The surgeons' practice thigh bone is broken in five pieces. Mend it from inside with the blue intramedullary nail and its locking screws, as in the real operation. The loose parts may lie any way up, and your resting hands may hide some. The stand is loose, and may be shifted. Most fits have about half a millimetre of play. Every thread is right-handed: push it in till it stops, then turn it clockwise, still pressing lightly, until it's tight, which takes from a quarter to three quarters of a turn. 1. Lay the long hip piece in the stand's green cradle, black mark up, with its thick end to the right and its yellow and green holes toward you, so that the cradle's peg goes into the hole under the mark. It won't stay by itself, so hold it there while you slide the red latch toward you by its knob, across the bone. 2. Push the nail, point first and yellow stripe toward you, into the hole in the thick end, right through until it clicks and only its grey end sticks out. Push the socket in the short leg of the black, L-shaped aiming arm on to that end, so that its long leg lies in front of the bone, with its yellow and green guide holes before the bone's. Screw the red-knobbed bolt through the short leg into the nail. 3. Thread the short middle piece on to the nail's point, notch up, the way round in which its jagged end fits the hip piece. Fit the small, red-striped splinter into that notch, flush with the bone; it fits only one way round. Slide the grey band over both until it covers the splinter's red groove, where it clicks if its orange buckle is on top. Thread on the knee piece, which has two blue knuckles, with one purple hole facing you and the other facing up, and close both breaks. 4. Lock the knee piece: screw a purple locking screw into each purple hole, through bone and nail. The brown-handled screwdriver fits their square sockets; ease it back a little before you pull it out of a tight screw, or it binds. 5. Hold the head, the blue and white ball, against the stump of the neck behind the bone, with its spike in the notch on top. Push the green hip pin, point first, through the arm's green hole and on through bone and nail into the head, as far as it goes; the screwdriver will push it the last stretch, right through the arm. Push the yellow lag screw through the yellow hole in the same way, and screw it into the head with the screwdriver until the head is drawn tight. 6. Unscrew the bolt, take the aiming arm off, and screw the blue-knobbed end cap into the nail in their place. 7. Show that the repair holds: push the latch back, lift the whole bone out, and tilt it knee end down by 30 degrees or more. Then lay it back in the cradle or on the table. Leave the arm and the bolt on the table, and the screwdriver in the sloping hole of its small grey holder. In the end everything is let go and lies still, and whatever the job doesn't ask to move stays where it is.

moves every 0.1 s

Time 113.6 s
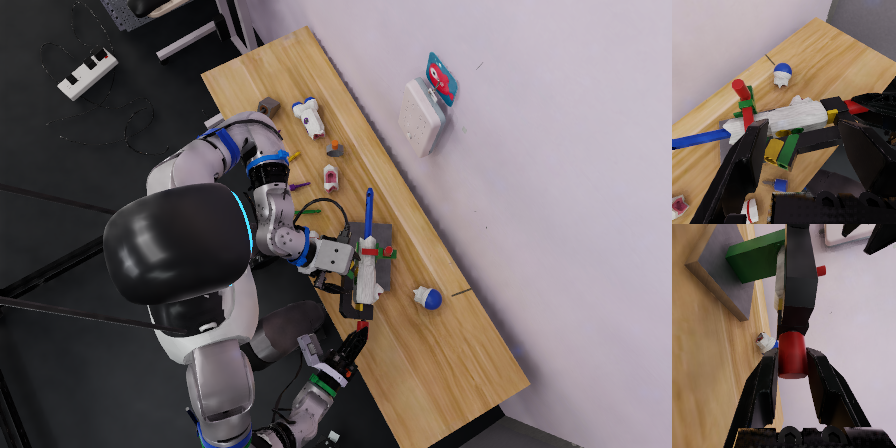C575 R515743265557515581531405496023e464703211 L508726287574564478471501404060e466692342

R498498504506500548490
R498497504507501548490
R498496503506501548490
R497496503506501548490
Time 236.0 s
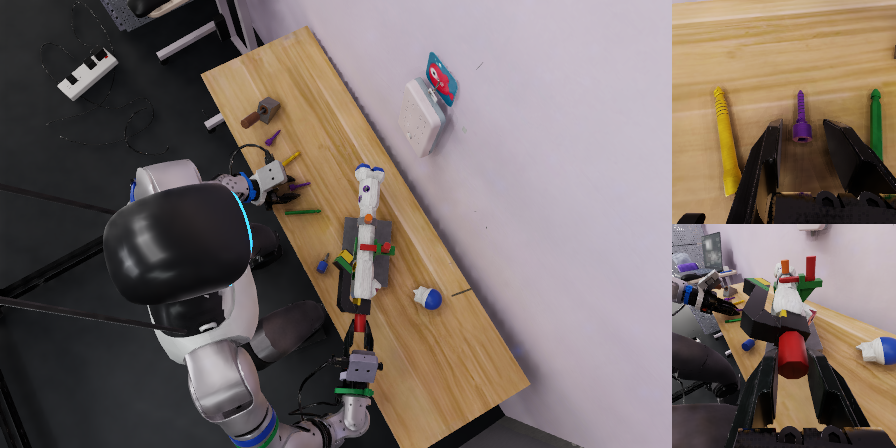C575 R512744268508516598599508491022e480704217 L477767346576559527533500406035e419707314

L499504499500501502465
L499504499499501502465
L499504498499502502480
L499504498499502502487
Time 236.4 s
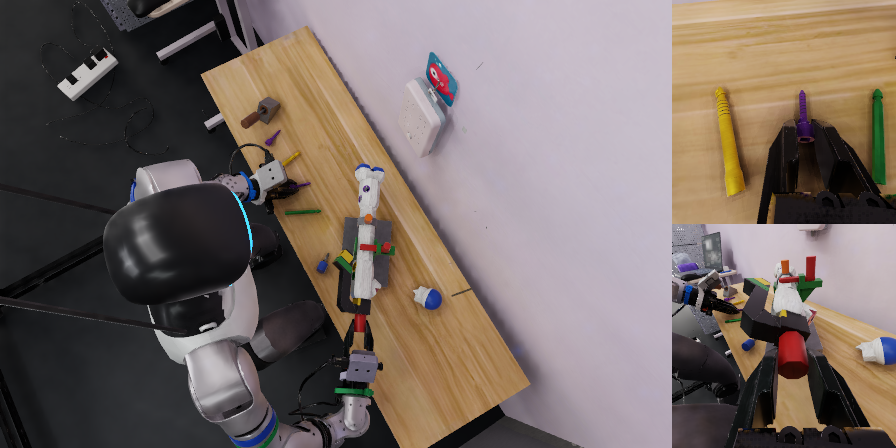C575 R512744268508516598599508491022e480704217 L477767346576558527533500406014e419707314

L499504498499501502487
L499503498500501502487
L499502499
L499502499
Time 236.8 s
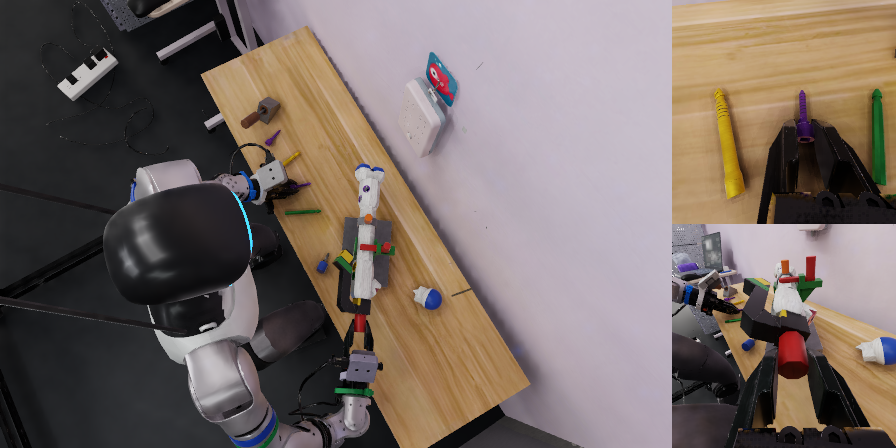C575 R512744268508516598599508491022e480704217 L477767346577558527533501405014e418707315

L499502499
L499502499
L499502499
L499502499
L499502500
L499502500
L499502500
L499502499
L499502499
L499502499
L499502499
L499490499499500501490
L500478498498501501490
L514462488483505505490
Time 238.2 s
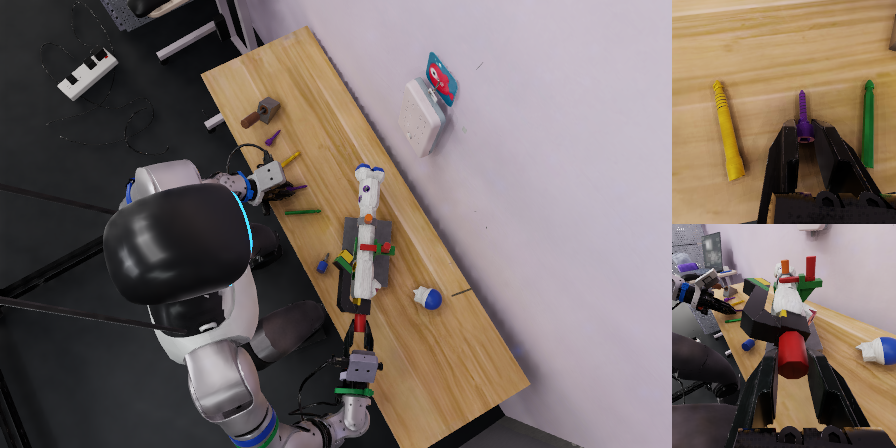C575 R512743268508516598599508491022e480704217 L475765344573564523531498405015e417705316

L535446482470508506490
L545437473460511508490
L543438464455511510490
L539440464455511511490
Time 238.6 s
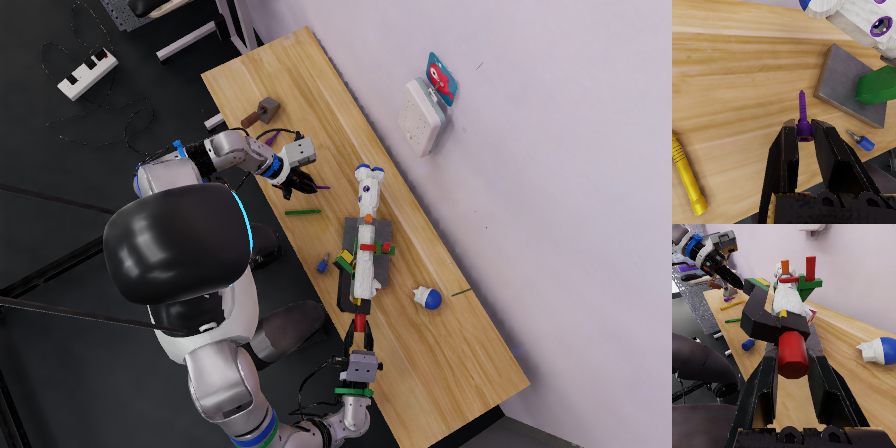C575 R512743268508516598599508491022e480704217 L491746337566573484523460411015e424705328

L534444465454511512490
L524465477469508508490
L515485486483505504490
L512497496495500500490e505493510
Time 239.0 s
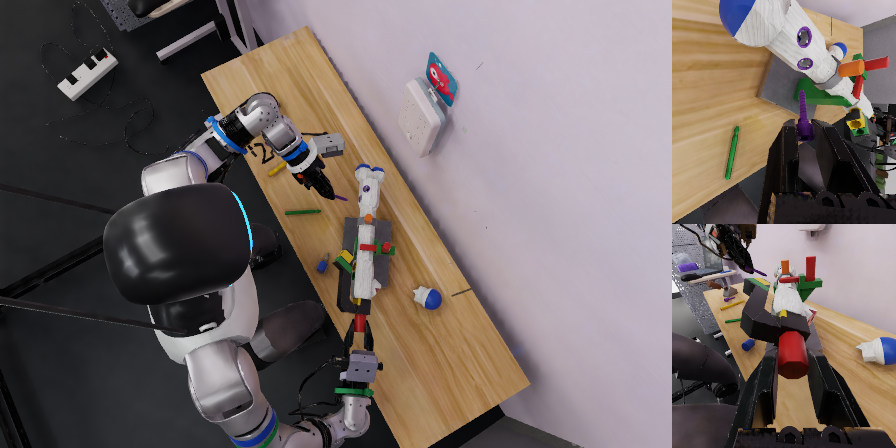C575 R512743268508516598599508491022e480704217 L498737330554571455522436427015e440704337

L513497500e501492511
L513493502500499495490
L510493501500499496490
L508492502500499496490
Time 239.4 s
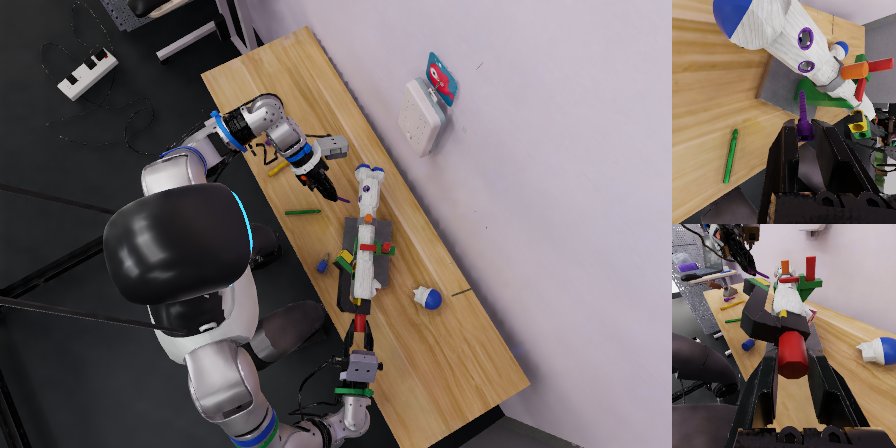C575 R512743268508516598599508491022e480704217 L500738329554571454522436427015e440703339

L508492503500499496490
L508492503500499496490
L508492503500499496490
L506493503500499497490
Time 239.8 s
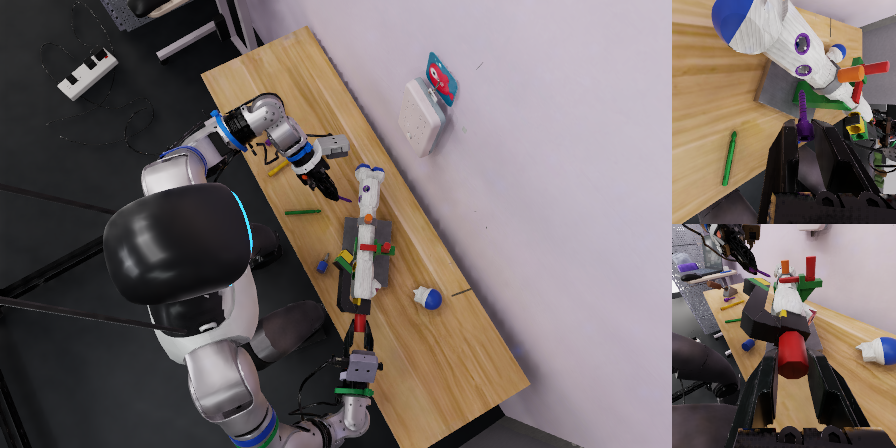C575 R512743268508516598599508491022e480704217 L500737329555570454521435427015e440703339

L504495502
L503497502
L502499501
hold
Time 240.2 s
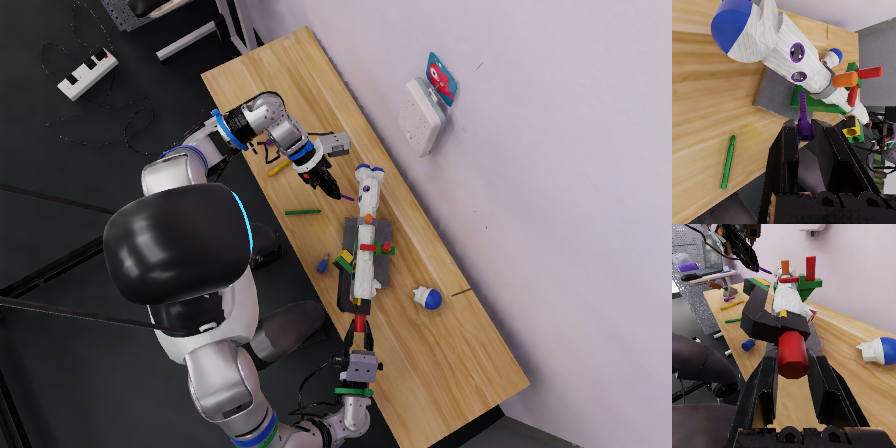C575 R512743268508516598599508491022e480704217 L501736330556569454521435427015e440703339

hold
hold
L502501501503495498490
L504502501506491495490
L504500500505492495490
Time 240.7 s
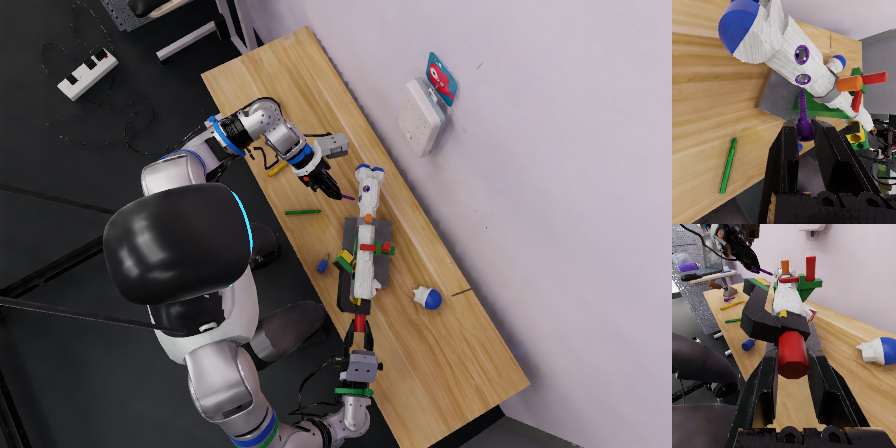C575 R512743268508516598599508491022e480704217 L502737330561569461524437426015e439704337

L503498500503497497490
L501498500e497498503
Le497497503
hold
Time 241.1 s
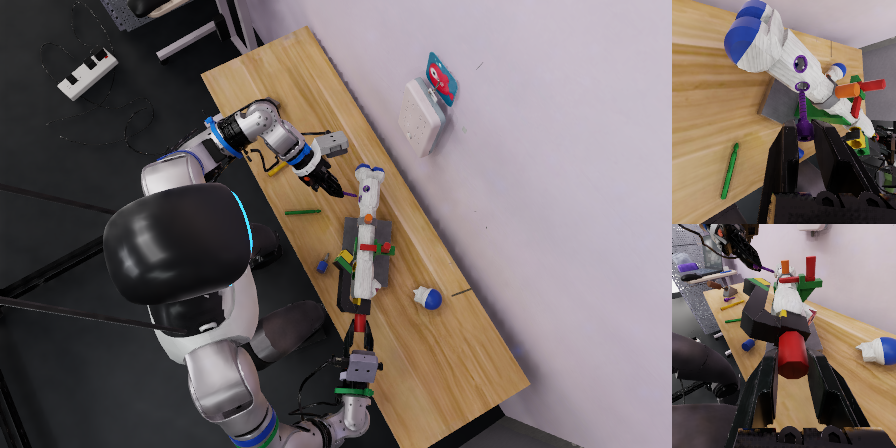C575 R512743268508516598599508491022e480704217 L503736330563568463524438425015e438704337

L499502497
L499501499
L499501499
hold
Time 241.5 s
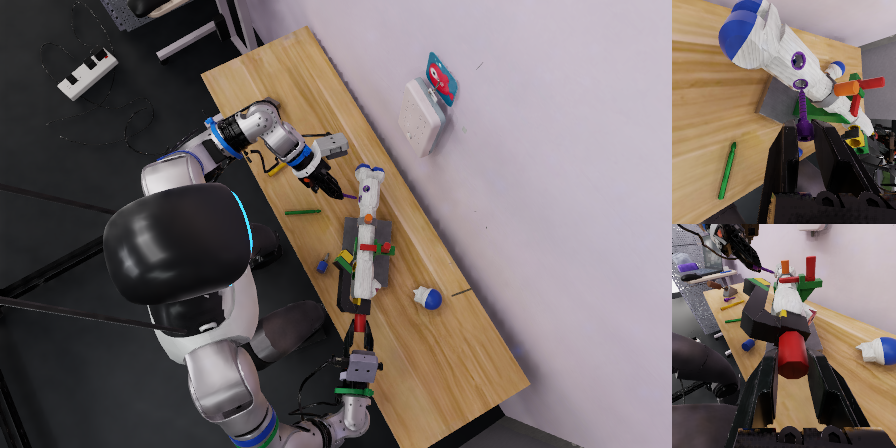C575 R512743268508516598599508491022e480704217 L503736330563568463524437426015e438704337

hold
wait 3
L502501500
L504502500500501500490
L506502501
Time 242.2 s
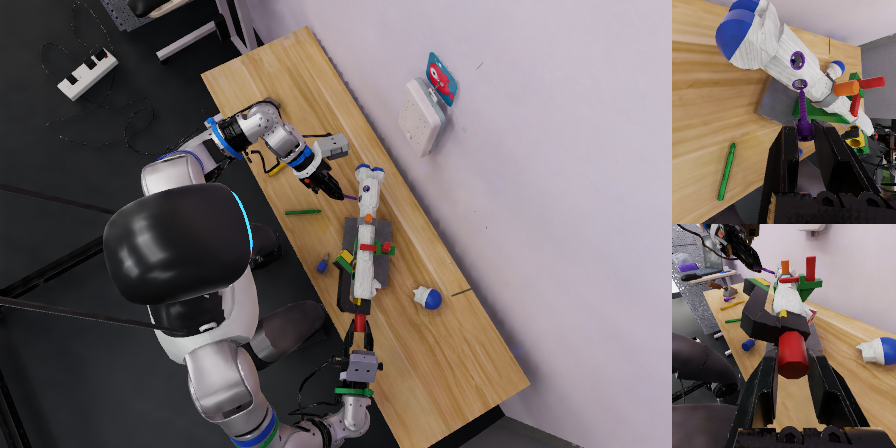C575 R512743268508516598599508491022e480704217 L503736330562568462523437426015e438704337

L506503502500501500490e503494508
L506503501e502494507
L506503501
L508501497
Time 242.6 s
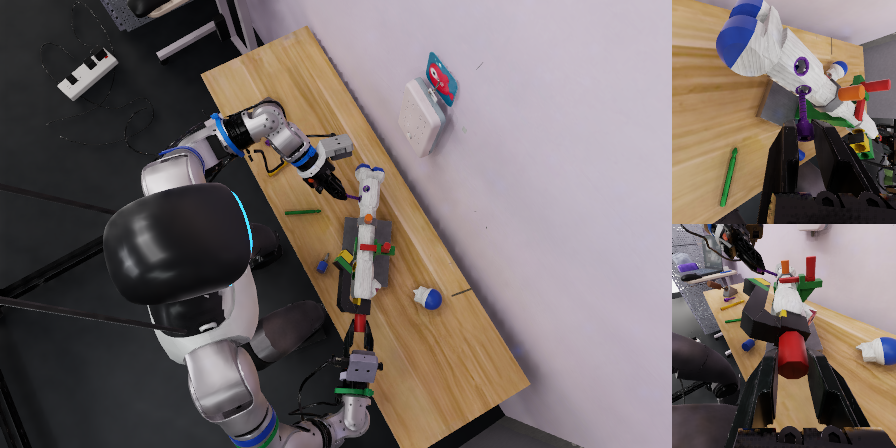C575 R512743268508516598599508491022e480704217 L505737330562568462523438425015e439703339

L508502499
L508503500
L509504500
L507502500
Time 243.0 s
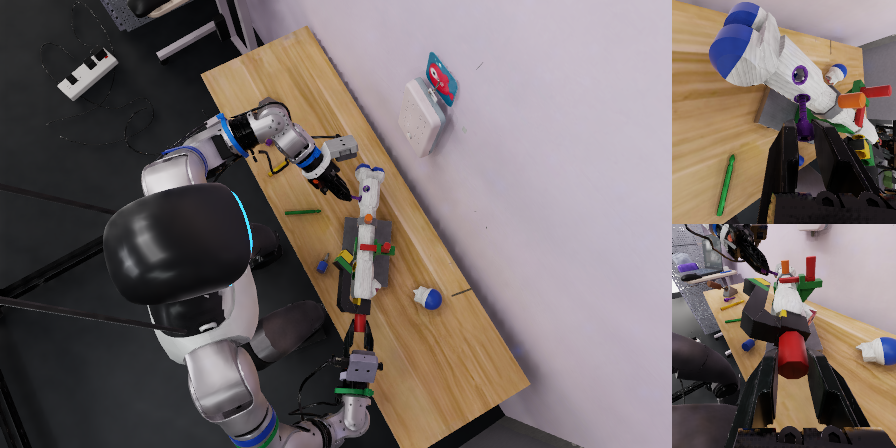C575 R512743268508516598599508491022e480704217 L507738330562568461522437425015e441703339

L504502501
L502501500
L502500500
L503499501
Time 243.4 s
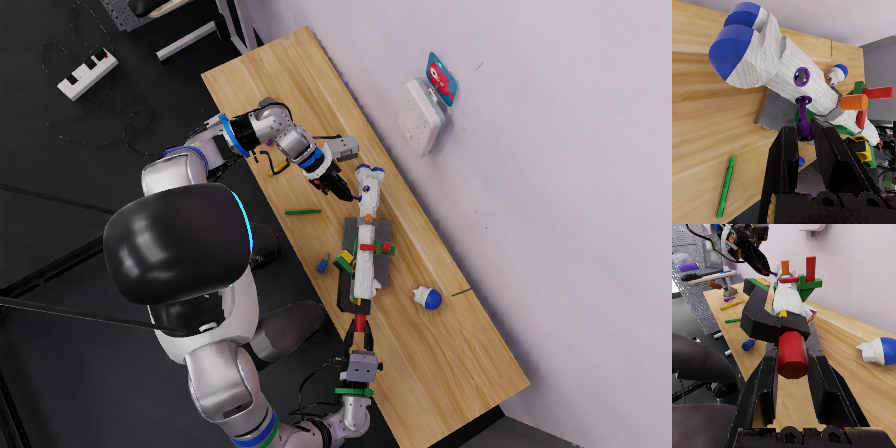C575 R512743268508516598599508491022e480704217 L507738330562568461523437425015e441703339

L502499501
L502500501
hold
hold
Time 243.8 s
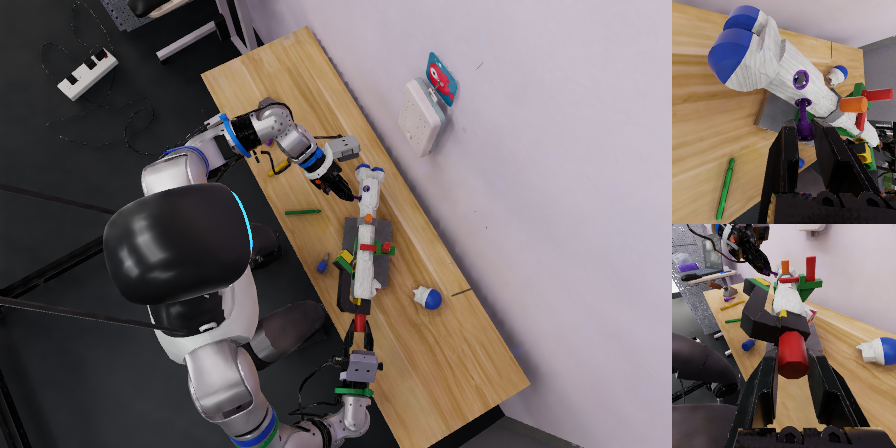C575 R512743268508516598599508491022e480704217 L508739330562568462523437425015e442703339

hold
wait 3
L503501500500500500506
L506502500
L508503500
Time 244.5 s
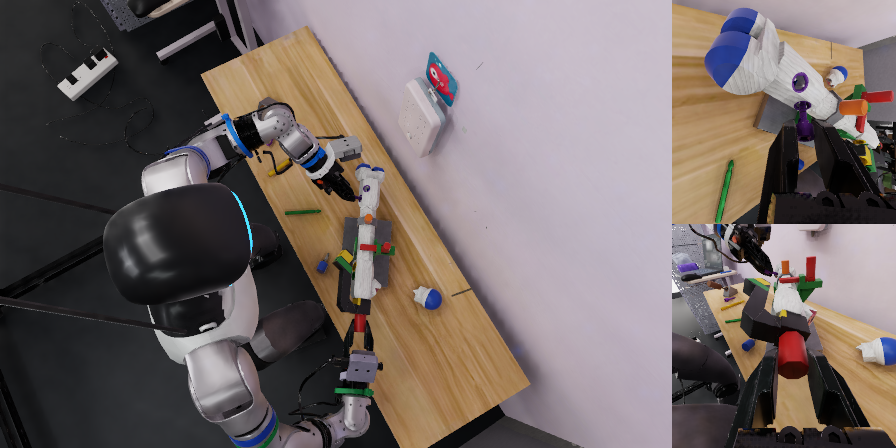C575 R512743268508516598599508491022e480704217 L509739330562568461523437425015e443703339

L509503500
L509503500
L509503500
L506502501
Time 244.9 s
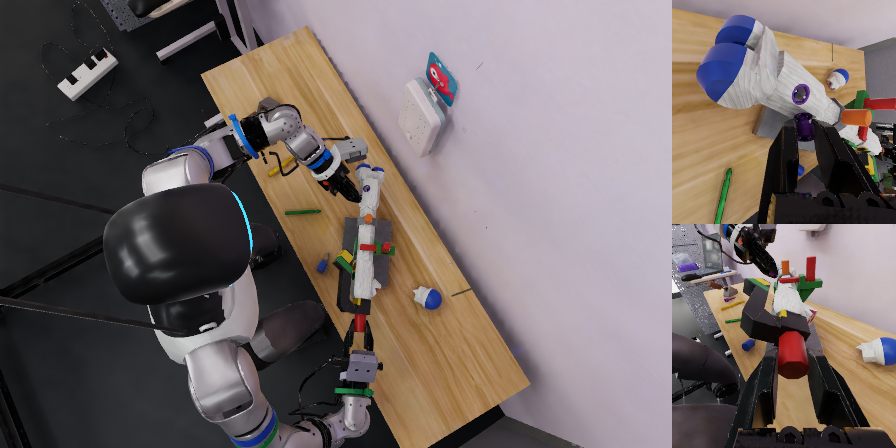C575 R512743268508516598599507491022e480704217 L512740329561569461523437426015e445703339

L504500501
L503500501515506498500
L502501501530512497500
L503500501541517496500
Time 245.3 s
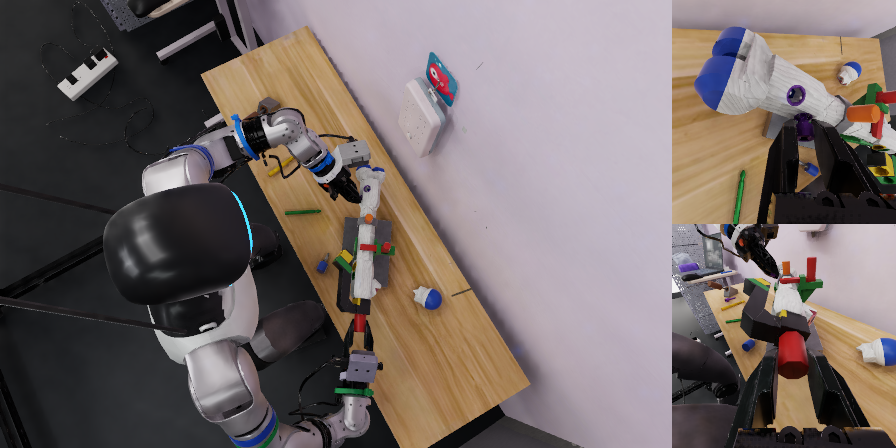C575 R512743268508516598599507491022e480704217 L512740329559575470515453413015e446702340

L503500501543518496500
L503500502543518496500
L503499502543519496500
L502499501543519496500
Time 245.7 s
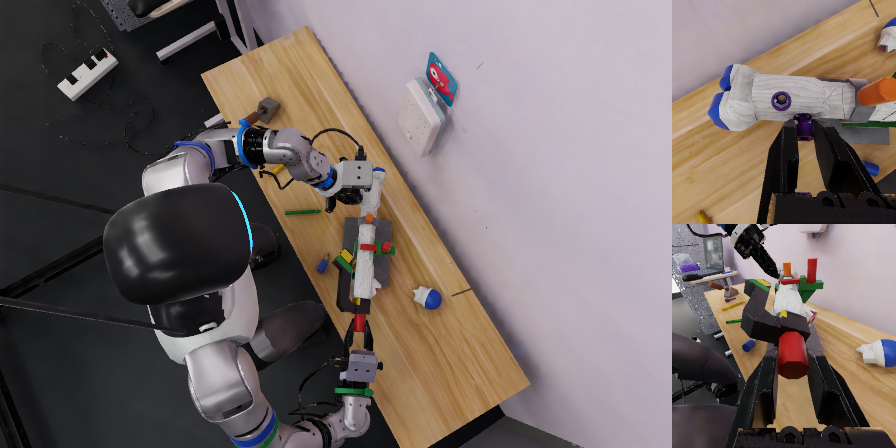C575 R512743268508515599599507491022e480704217 L512741330558581496492501400015e447701340

L503498501544519496500
L503498501544518496500
L502499500543519496500
L502499500543519496500
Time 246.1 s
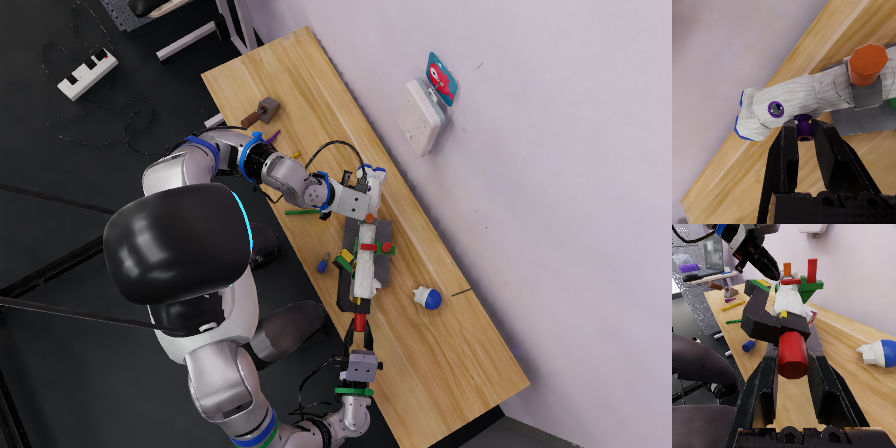C575 R512743269508515599599507491022e480704217 L512740330563574523471550418015e451701340

L501499500543519496500
L501499500528513497500
L502498500514506498500
L501499499504502499500
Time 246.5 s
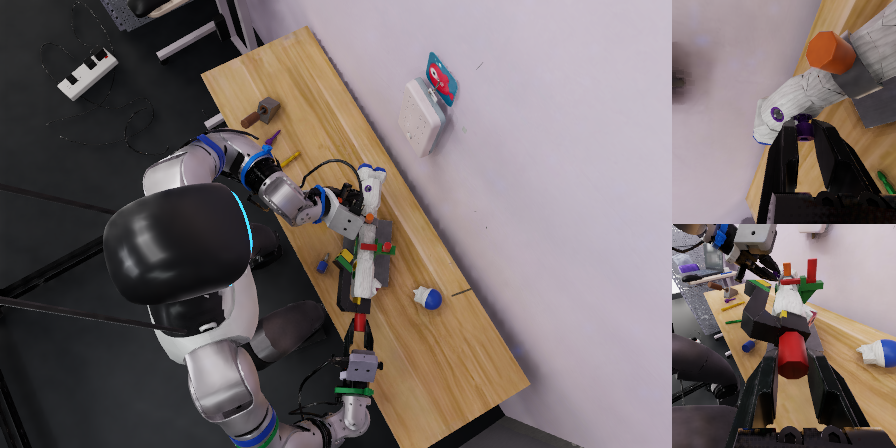C575 R512743269508515599599507491022e480704217 L512740330569564535462572441015e454701340

L501499499
L502499499
L502499499
L502499499
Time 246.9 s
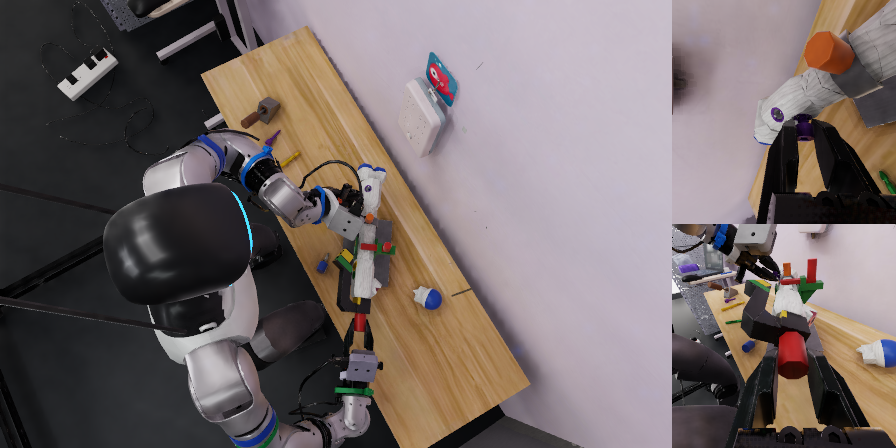C575 R512743269508515599599507491022e480704217 L512740330569563535462573443015e454701340

L501499499
L501499499
L501499500
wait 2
L501499500499500499514
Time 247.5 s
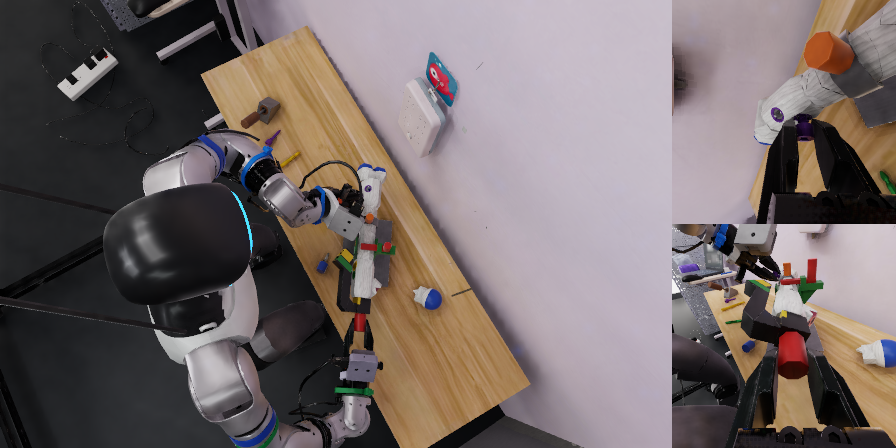C575 R512743269508515599599507491022e480704217 L512740330569564535462573443017e454701339

L501499500499500499513
L501499500500500499509
L501498501
L501498502
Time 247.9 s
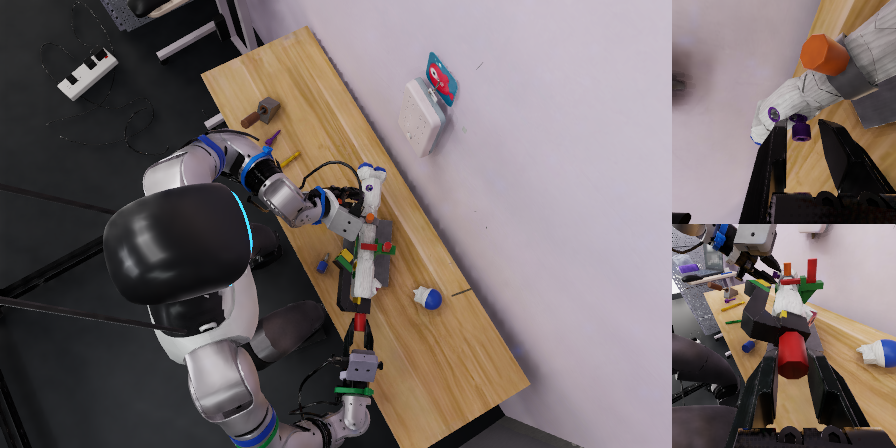C575 R512743269508515599599507491022e480704217 L513740330569564534462572442027e453701340

hold
L496498501482494500500
L492497502463488501500
L490496499449484501500
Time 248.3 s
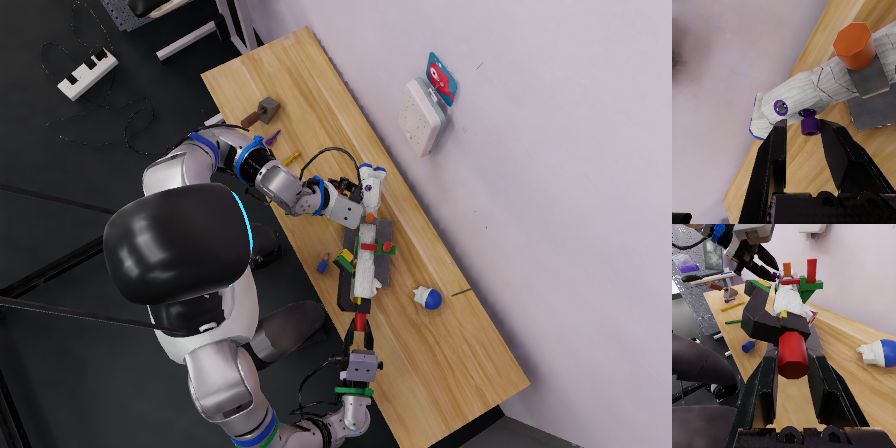C575 R512743269508515599599507491022e480704217 L511740332567570525469556423027e449700342

L490496496446483501500
L494495496446481500500
L497497498446480499500
L497499498447479500500
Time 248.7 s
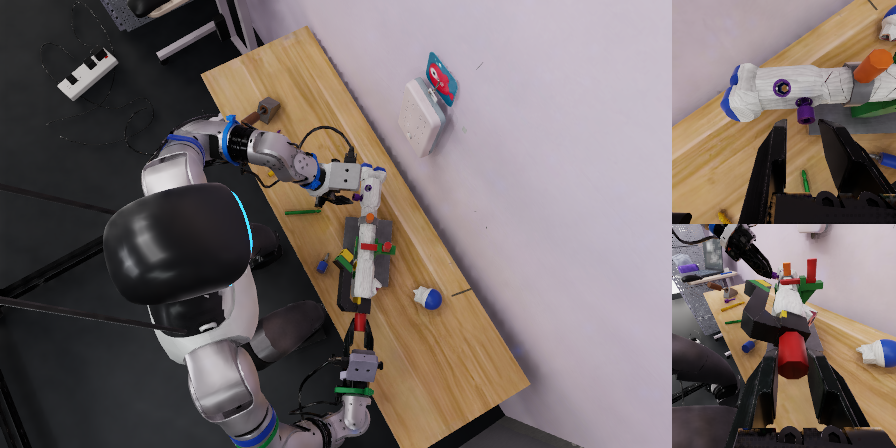C575 R512743269508515599599507491022e480704217 L509739331565576493490499400027e439699343

L497498498447478499500
L498497497448477500500
L498497497448476500500
L498496495447475500500
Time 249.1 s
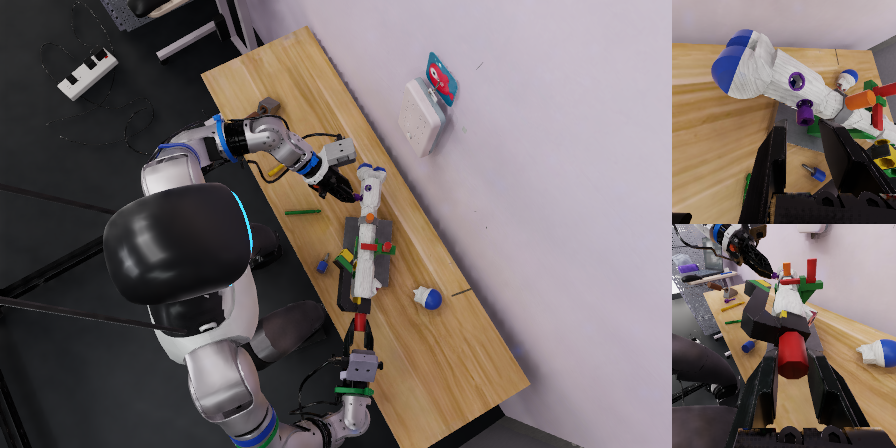C575 R512743269508515599599507491022e480704217 L509739331571564470517444419027e436702339

L497496496447474501500
L498495497448474501500
L498494498448474502500
L498494498449474503500
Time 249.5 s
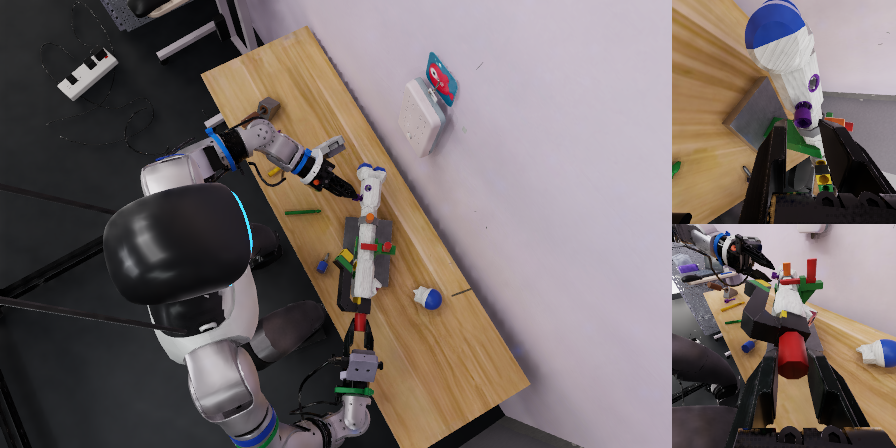C575 R512743269508515599599507491022e480704217 L509739330581545463537411473027e435706333

L498493499449474503500e506518464
L497494498466483501500e507514471
L496494495482494498500
L496494503497499498500
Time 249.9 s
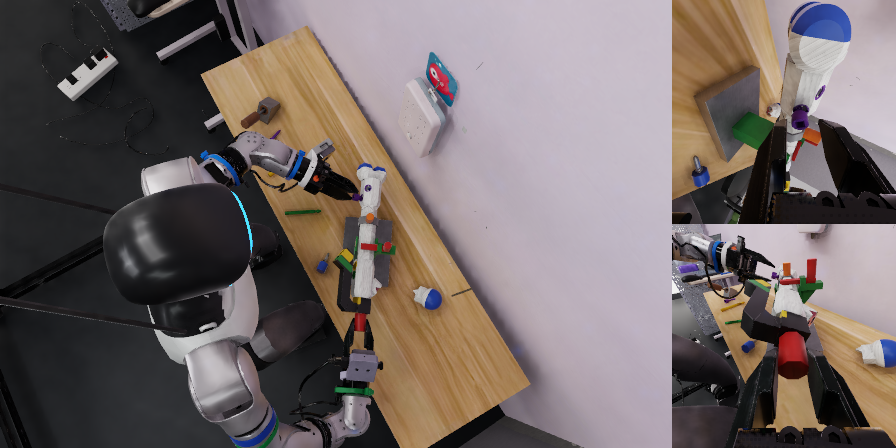C575 R512743269508515599599507491022e480704217 L509739331587536467542410512027e437710325

L497496496497501498500
L499495496497501498500
L499495495497501498500
L499496495497501498500
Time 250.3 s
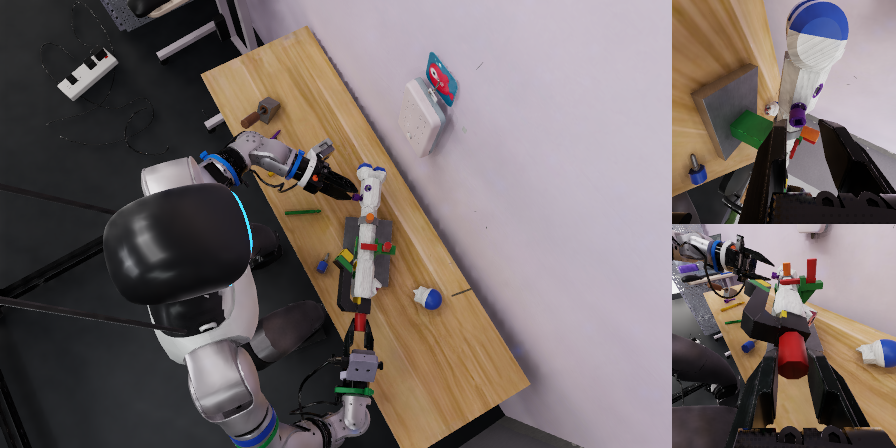C575 R512743269508515599599507491022e480704217 L509738331588535466541410513027e437710325

L499498497
L499498498
L499500499
hold
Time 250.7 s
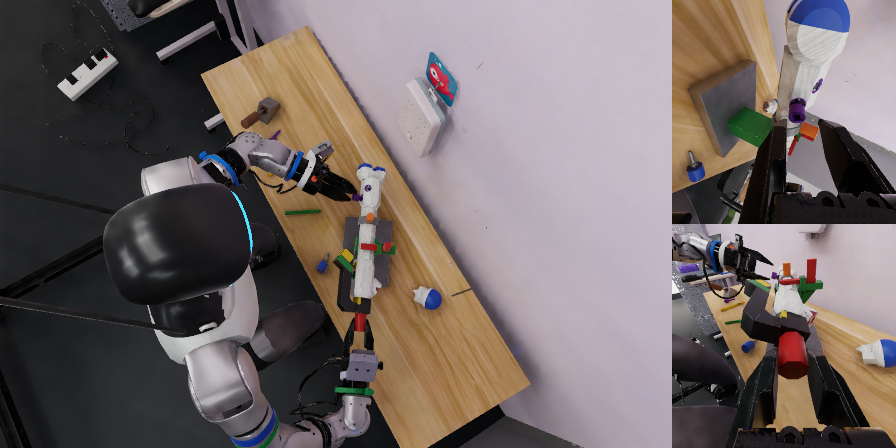C575 R512743269508515599599507491022e480704217 L509737330588533465540409514027e437710325

hold
hold
hold
L503503500
L506505499
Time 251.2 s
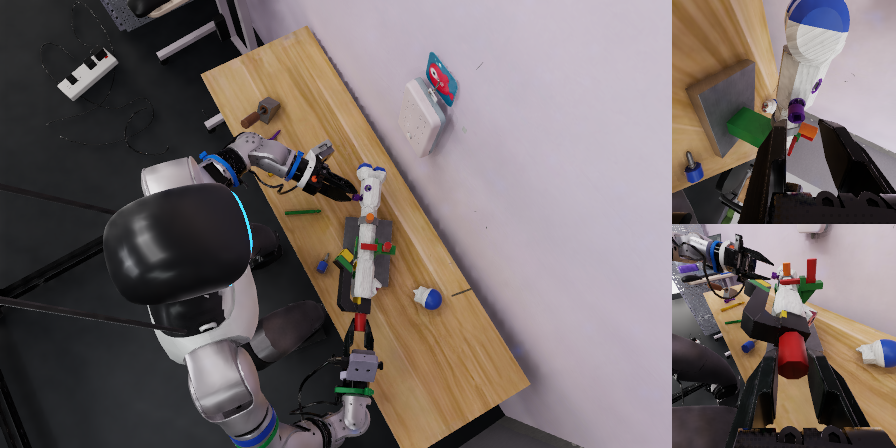C575 R512743269508515599599507491022e480704217 L509738330588533465539409515027e437710325

L508506498
L509506499
L506505499e512503495
L503503500e509502494
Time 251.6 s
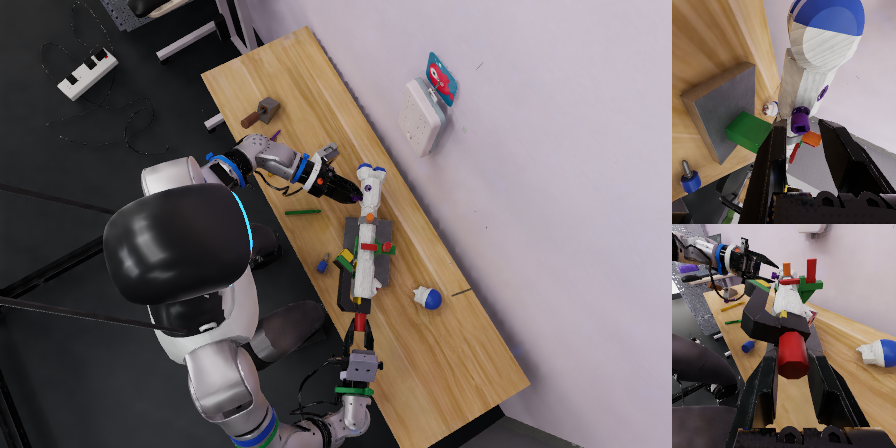C575 R512743269508515599599507491022e480704217 L512739329588532465539409515027e440711325

L500502499500501501495
L499502502502500501495
L501500501501500501493
L501499501501500500493
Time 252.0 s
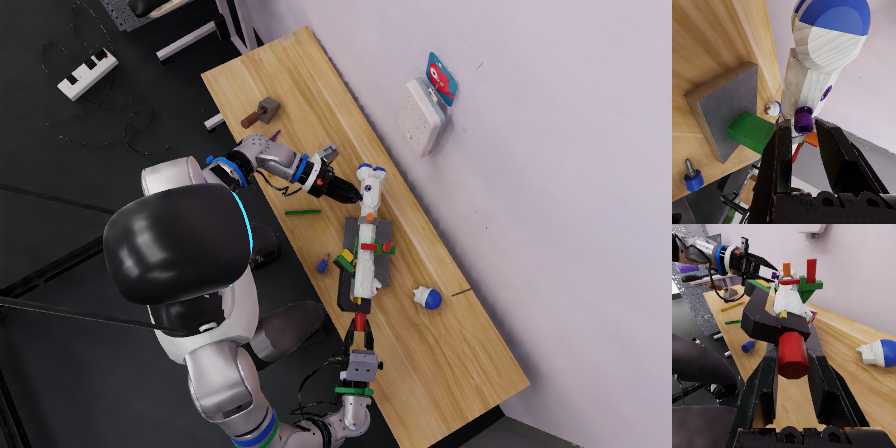C575 R512743269508515599599507491022e480704217 L511740329587534465541410514020e441711324

L501499501500500500493
L502498500500500499493
L501499500500500499494
L501499500500500499495
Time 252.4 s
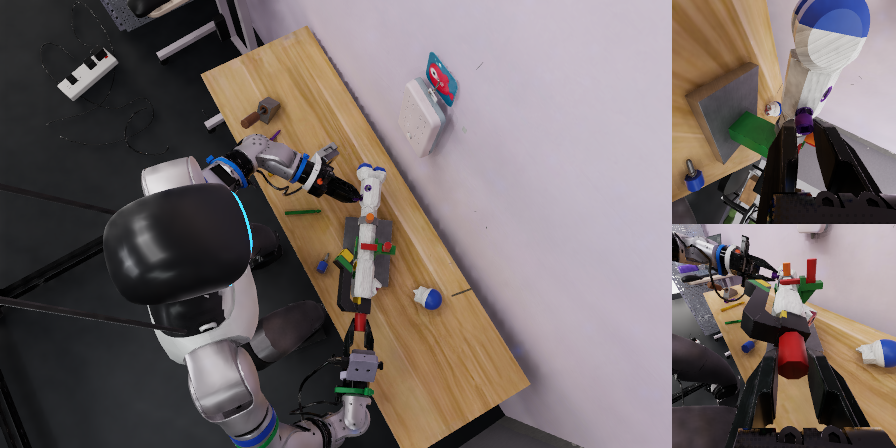C575 R512743269508515599599507491022e480704217 L511740329587534465541410514015e441711324

L501499500500500500495
L501500500515507499506
L501501500530514498500
L501502501541519497500
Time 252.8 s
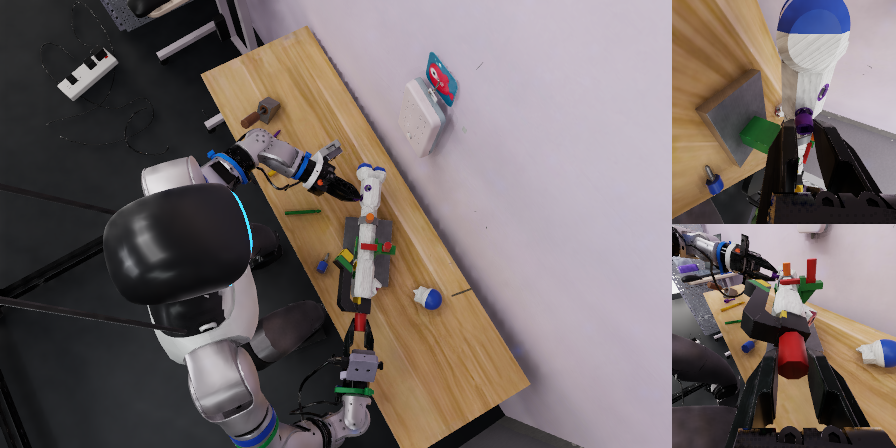C575 R512743269508515599599507491022e480704217 L511740330584540464540409491015e440710326

L502502500543520496500
L501502499544520496500
L501501500544520496500
L502501500545520496500
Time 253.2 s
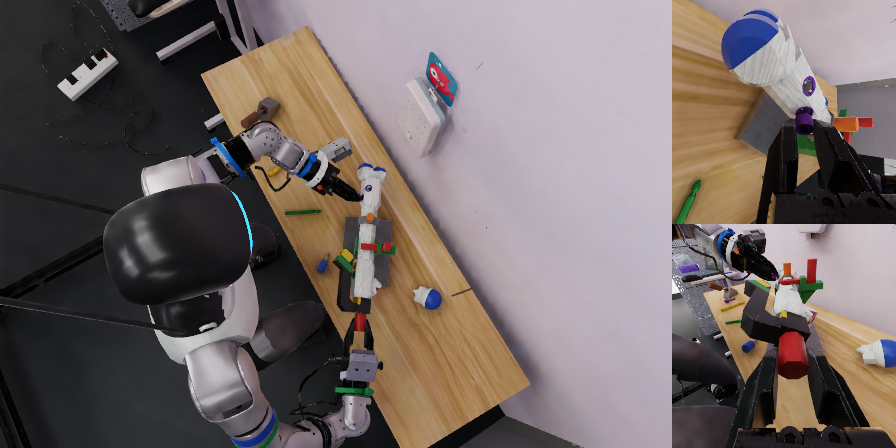C575 R512743269508515599599507491022e480704217 L511740330578554468526426438015e438708331

L502501500544520495500
L502501502544520495500
L502501501544520496500
L502501501544520496500
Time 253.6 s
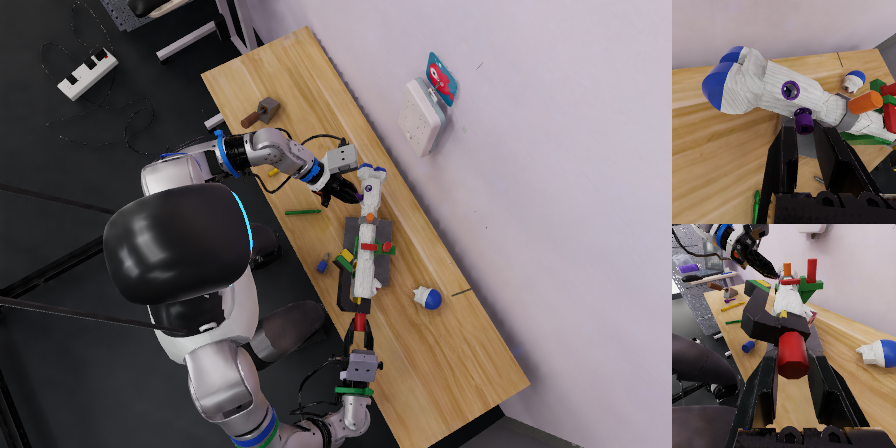C575 R512743269508515599599507491022e480704217 L512740330574564480504466406015e436705335

L502500501544520495500
L502500503545520495500
L502499501545520495500
L503499502545519495500
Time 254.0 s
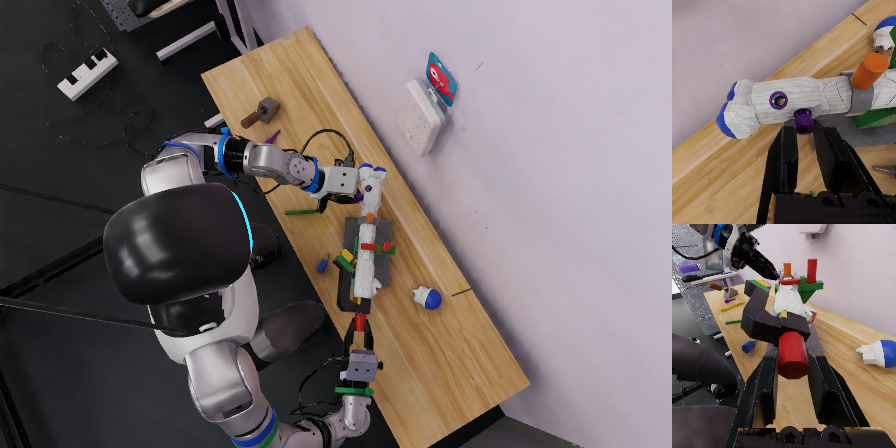C575 R512743269508515599599507491022e480704217 L512740330574567496479518404015e437702340

L503498501544519494500
L503498502545520494500
L502497502545521495500
L503497501545521495500
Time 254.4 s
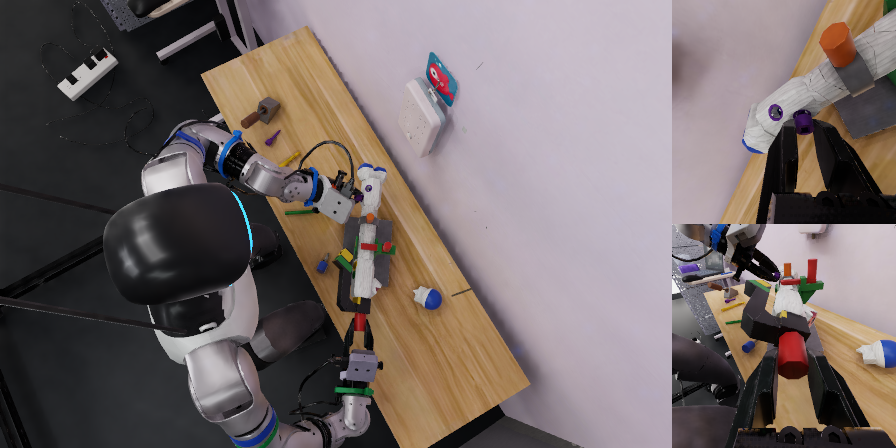C575 R512743269508515599599507491022e480704217 L512740331578561511460563434015e440699343

L503497500544520495500
L502497500544520494500
L502497500544521494500
L502497499544522494500
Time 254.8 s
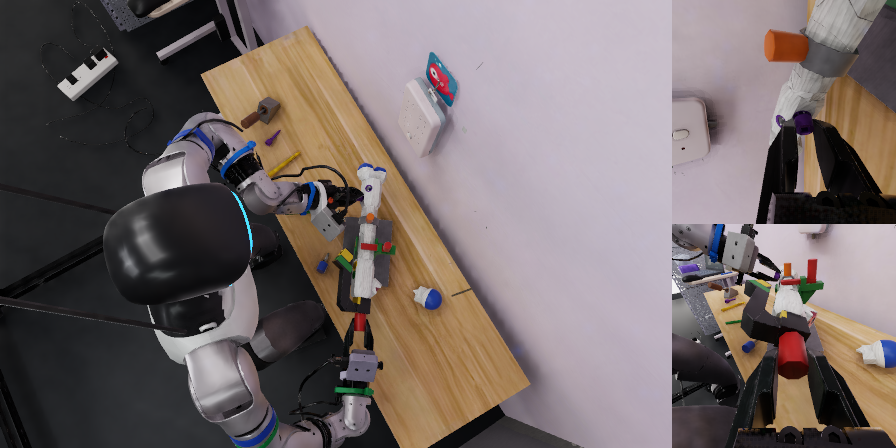C575 R512743269508515599599507491022e480704217 L513740331585549520453587485015e447697345

L502497499545522494500e515501497
L501498498545521495500e514503495
L502497497545521495500
L502497498544521495500
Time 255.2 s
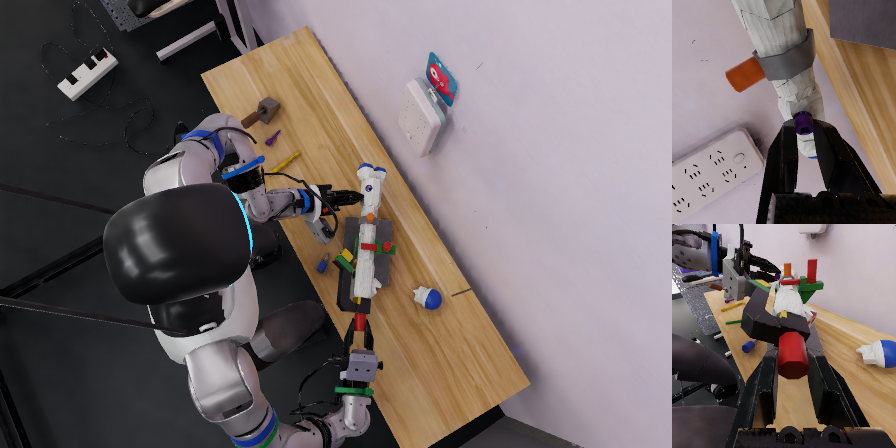C575 R512743269508515599599507491022e480704217 L513739331592534520461582542015e453697343

L501498497544522495500
L502498497544522495500
L502498495544523495500
L500499496529516497500e506502495
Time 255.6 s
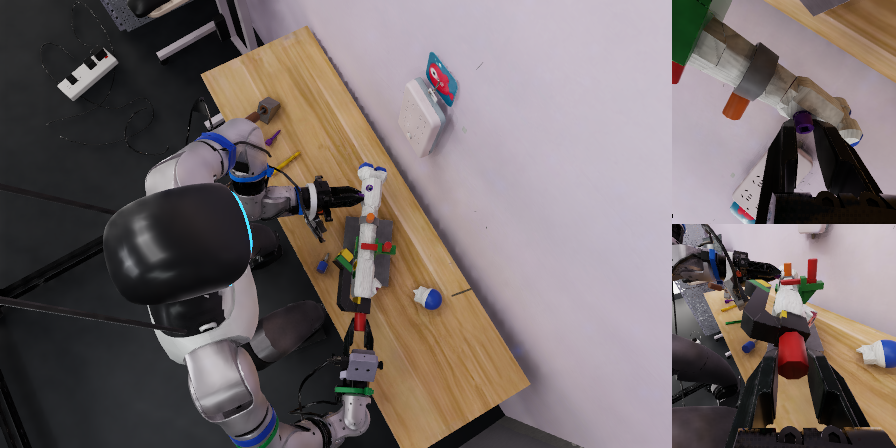C575 R512743269508515599599507491022e480704217 L513739331597522512478551583016e459697341

L501499494514510498500e498502499
L501499494504505499500
L501501495502503500500
L501501496501503500500
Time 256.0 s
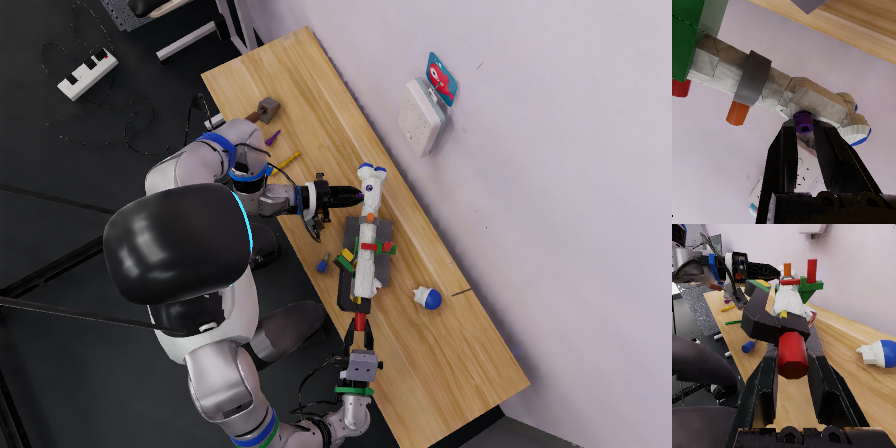C575 R512743269508515599599507491022e480704217 L513739331597521509482545588016e459697341

L501501496
L501501496
L501500497
L500500497
